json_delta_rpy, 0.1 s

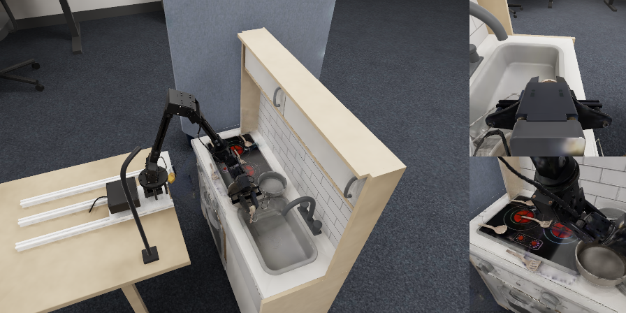R 258 -194 55, 5 -92 -39, -100 -7 3, 26. Camera 11 -735 864, 24 67 -71, 94 -34 0

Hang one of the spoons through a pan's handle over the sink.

{"arm": {"position": {"x": -0.6, "y": -1.7, "z": -2.4}, "grip": 0.00}}
